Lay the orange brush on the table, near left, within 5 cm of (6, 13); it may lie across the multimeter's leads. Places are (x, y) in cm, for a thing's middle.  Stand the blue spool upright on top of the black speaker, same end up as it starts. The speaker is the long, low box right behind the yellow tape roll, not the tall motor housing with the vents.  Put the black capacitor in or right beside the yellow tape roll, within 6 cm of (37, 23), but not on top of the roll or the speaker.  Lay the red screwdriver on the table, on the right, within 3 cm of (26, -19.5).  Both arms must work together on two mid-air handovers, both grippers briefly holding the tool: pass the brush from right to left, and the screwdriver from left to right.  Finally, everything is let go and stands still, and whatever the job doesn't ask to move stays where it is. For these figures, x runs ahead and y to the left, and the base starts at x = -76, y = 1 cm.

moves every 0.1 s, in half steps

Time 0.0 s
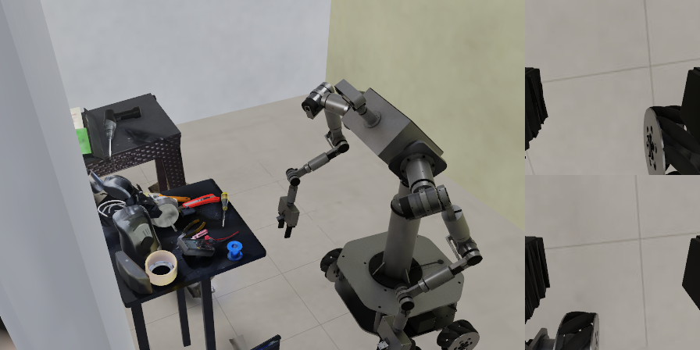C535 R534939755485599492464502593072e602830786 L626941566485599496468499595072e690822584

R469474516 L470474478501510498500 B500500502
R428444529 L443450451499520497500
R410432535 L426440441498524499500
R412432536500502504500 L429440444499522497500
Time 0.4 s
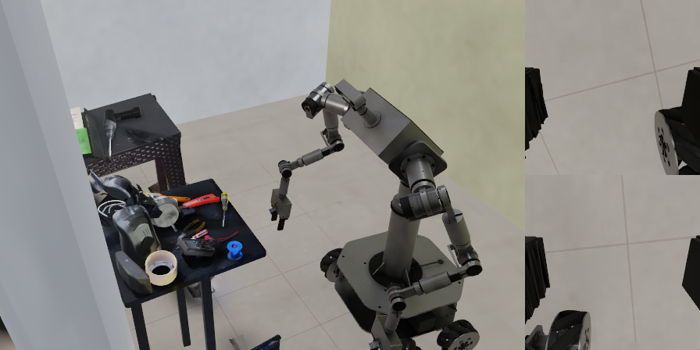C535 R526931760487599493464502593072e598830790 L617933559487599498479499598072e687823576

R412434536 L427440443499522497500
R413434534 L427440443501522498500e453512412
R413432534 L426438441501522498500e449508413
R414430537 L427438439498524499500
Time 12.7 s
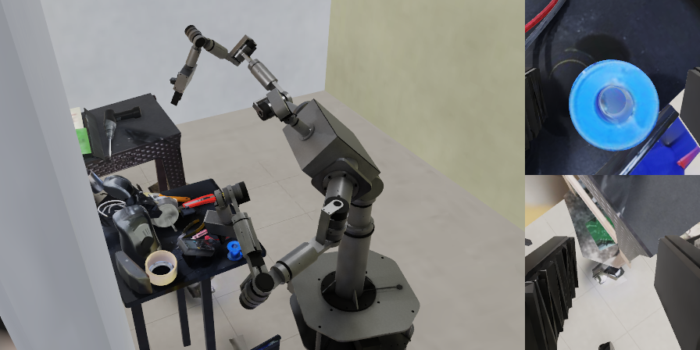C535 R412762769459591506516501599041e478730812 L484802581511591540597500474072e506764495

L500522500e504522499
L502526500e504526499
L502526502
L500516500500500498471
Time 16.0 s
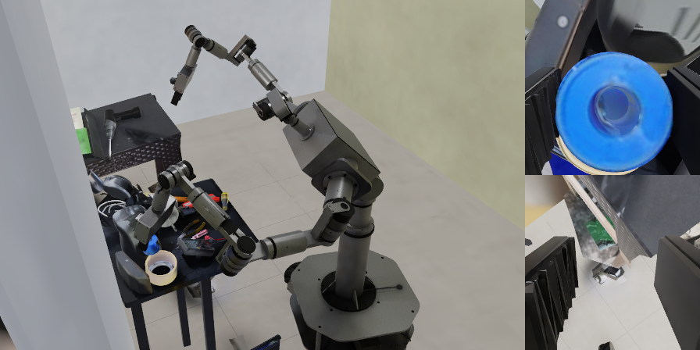C535 R412762768459591506516501599041e478730812 L413781557466592519535493593051e493745513

L396510457488442510490e473480556
L423502464490458510490e481486543
L458498477495476505490e489492526
L485500493500492502490e496496509
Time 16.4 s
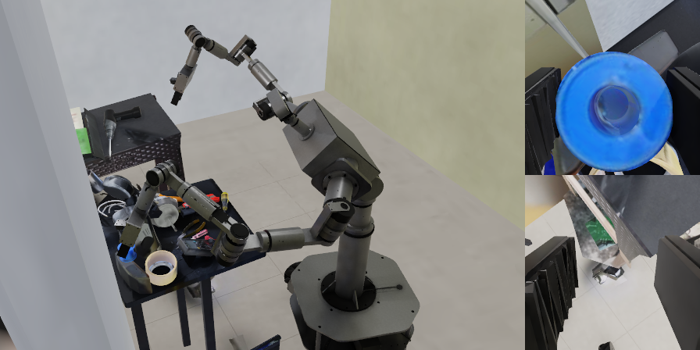C535 R412762769459591506516501599041e478730812 L399781551458591504509500600051e489742521

hold
hold
hold
hold
L502514500
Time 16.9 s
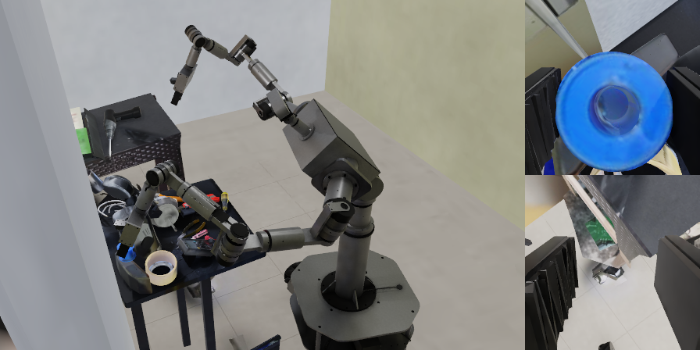C535 R412762769459591506516501599041e478730812 L399781551458591504509500600051e489742521

L502524500
L502520500
L502520500
L502524500
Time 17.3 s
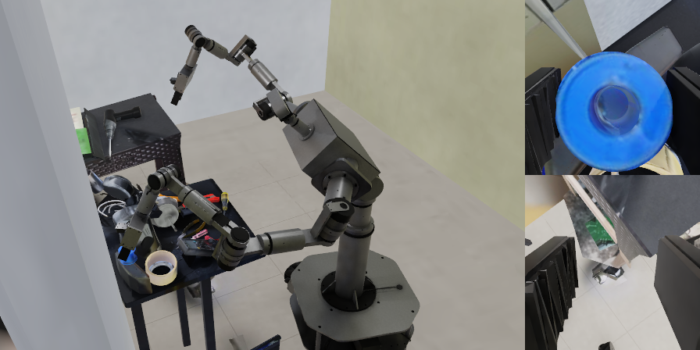C535 R412762769459591506516501599041e478730812 L399785551457590504509500600051e489745519

L502522500
L500518500
L500512500498500500517
L500506500498500500517
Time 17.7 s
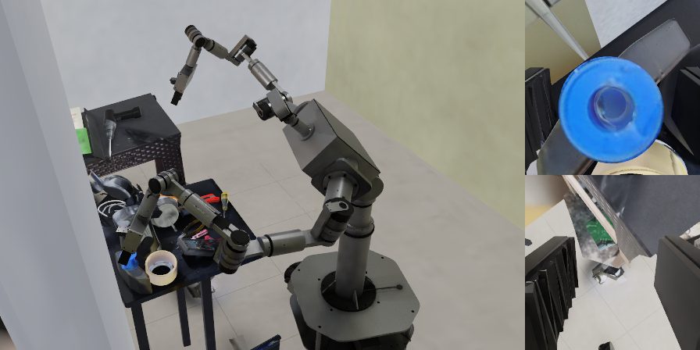C535 R412762769459591506516501599041e478730812 L399788551457590504509500600065e490746518

L500502500500500500505
hold
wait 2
L515474499
L527446497
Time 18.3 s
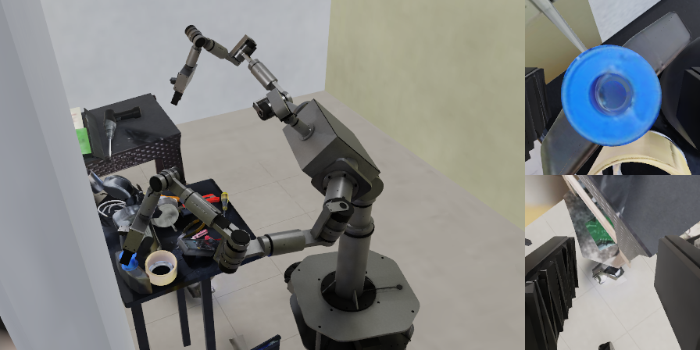C535 R412762769459591506516501599041e479730812 L402785551458591503509501600068e490745517

L537434499502508500500
L545438501502516500500
L551440500500522502500
L555440499500526502500
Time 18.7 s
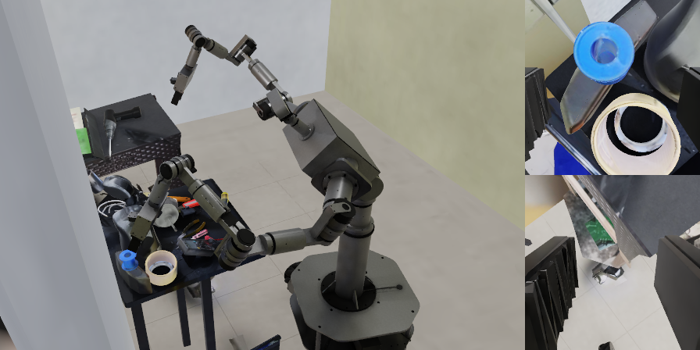C535 R412762769459591506516501599041e479730812 L412772551459591508522501598068e494741513

L557440499502526500500
L559442499502526500500
L533466500500516500500
L506490499
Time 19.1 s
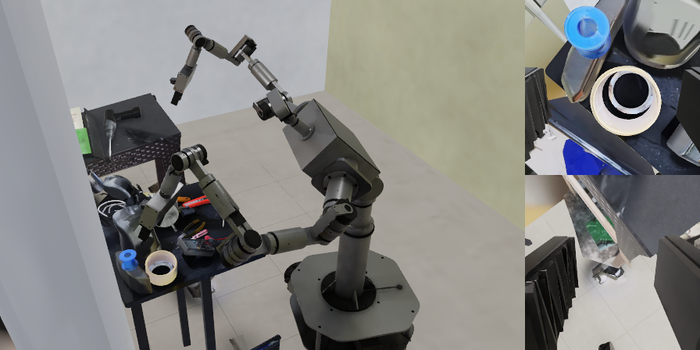C535 R412762769459591506516501599041e478729812 L421763551460591515536500593068e497738509

hold
hold
hold
R499498496e497494495
R490488480504504503500e491478482
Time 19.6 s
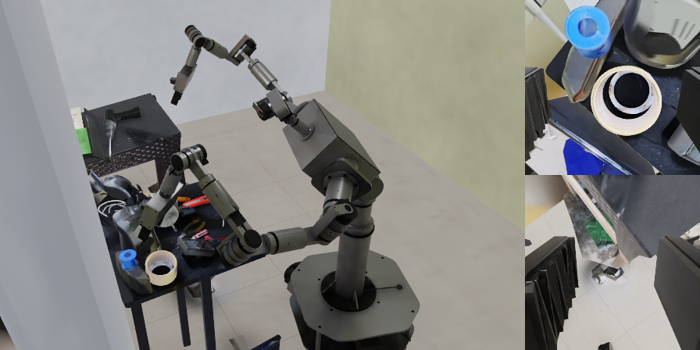C535 R411761768458591507516500599041e478728810 L421763551460591515536500593068e497738509

R480478459505506503500e481456462
R471474431507506504500e469442439
R465476399507508505500e458436414
R466490363507504505500e448438390
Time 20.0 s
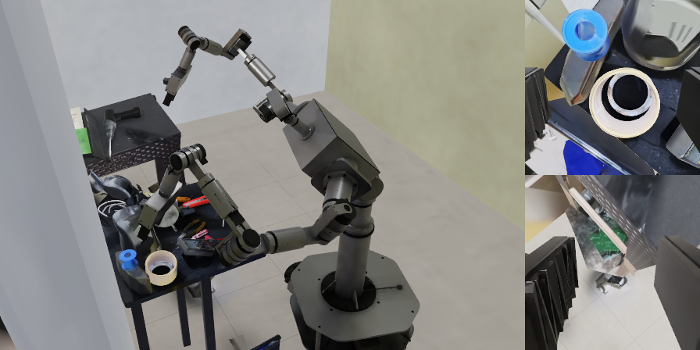C535 R405756751455588513523497597041e471717796 L420763551460591515536500593068e496738510

R472514330e438450368
R485542304502496498500e434470349
R505574283500494492500e432494334
R531604276498492487500e439518329
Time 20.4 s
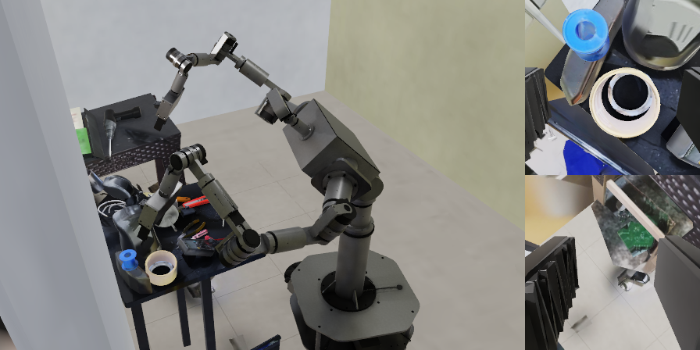C535 R403766709456589512521497598041e459712765 L420763551460591515536500593068e496738510

R556626285495490483500e449542333
R581634304494492478500e462558348
R594630333494494476500e476566365
R594614366494494478500e487564391
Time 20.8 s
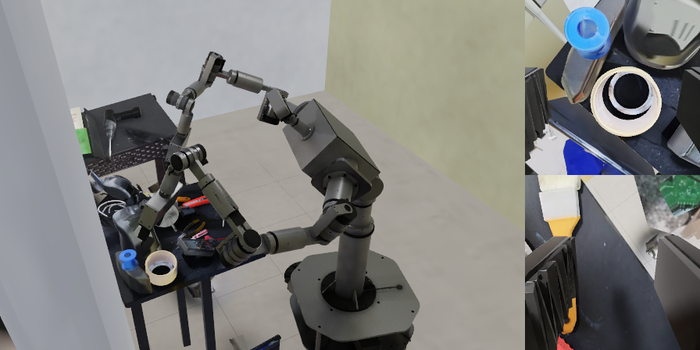C535 R420792669469595505516500599041e451722736 L421763551460591515536500593068e497738509

R580588406498498481500e495552422
R551552447498498487500e499532453
R520520482e499512485
R502504498
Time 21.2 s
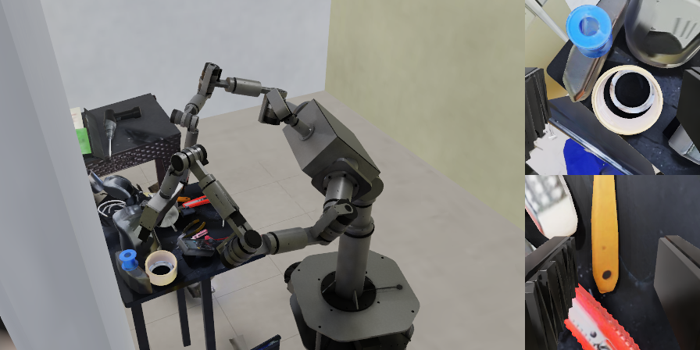C535 R429801659476597504514500599041e451728726 L421763550460591515536500593068e497738509

hold
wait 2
R500508498500502500493
R501516496500502500493
R501520496
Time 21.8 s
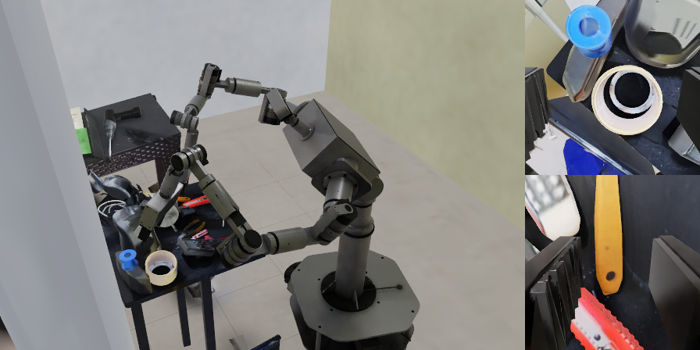C535 R429803658476597503515500599035e450729725 L421763550460591515536500593068e497738509

R501520496
R500516498
R500516498
R500518498
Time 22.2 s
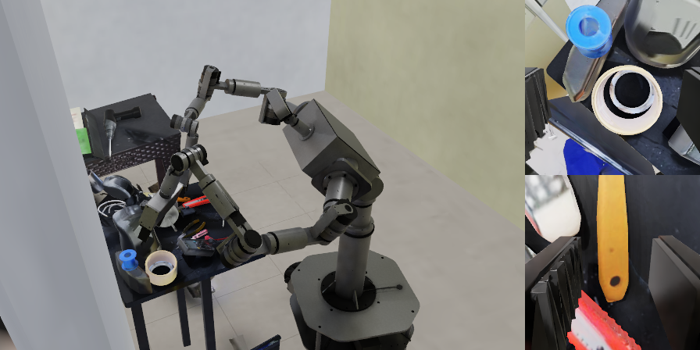C535 R429806657476597503515500599035e450731725 L421763550460591515536500593068e497738509

R500520498
R500518498
R500516498
R500500500
